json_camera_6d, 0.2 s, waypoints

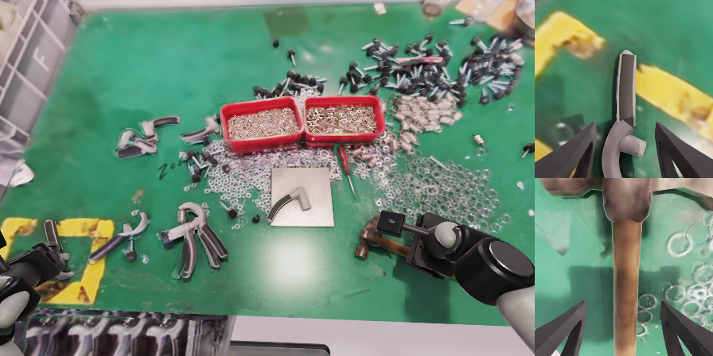R 312 153 577, 3 40 92, 41 -84 36, 59. L -490 163 598, -33 -24 91, 85 -50 18, 48. Camera 654, -3 -39 -92
{"right": {"position": [0.312, 0.153, 0.577], "rotation": [-0.910, -0.369, 0.190, 0.414, -0.838, 0.355], "gripper": 0.059}, "left": {"position": [-0.490, 0.163, 0.598], "rotation": [-0.410, -0.835, -0.366, 0.850, -0.496, 0.180], "gripper": 0.048}}

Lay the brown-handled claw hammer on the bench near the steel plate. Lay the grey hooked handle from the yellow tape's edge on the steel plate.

{"right": {"position": [0.321, 0.165, 0.596], "rotation": [-0.913, -0.363, 0.186, 0.407, -0.847, 0.343], "gripper": 0.061}, "left": {"position": [-0.502, 0.151, 0.620], "rotation": [-0.422, -0.829, -0.368, 0.844, -0.507, 0.174], "gripper": 0.048}}
